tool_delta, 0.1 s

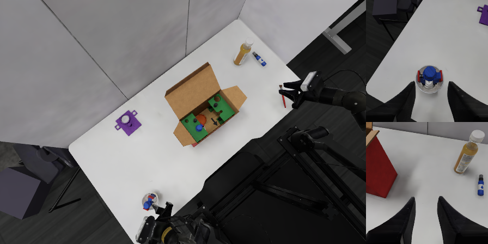R 411 688 274, -62 65 44, 59 2 81, 29. L -110 738 -201, -54 81 25, 41 -1 91, 42. Camera 948, 1 98 20, 100 -1 0

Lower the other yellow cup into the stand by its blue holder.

R500500500500500500499 L501500514501500499501
